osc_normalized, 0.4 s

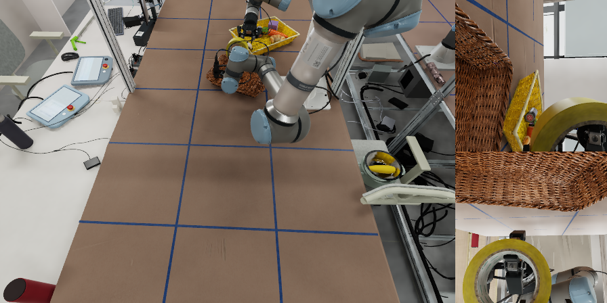R 322 -144 231, 12 98 -17, -99 12 0, 42. L 379 -66 168, -10 -97 -23, -1 -23 97, 22. Camera 384 1102 988, 2 -57 -82, -100 -3 -1

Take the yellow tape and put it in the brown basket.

[0.006, -0.132, 0.001, -0.008, 0.000, 0.003, -0.11, -0.023, 0.054, -0.104, 0.346, -0.029, 0.026, 0.99]
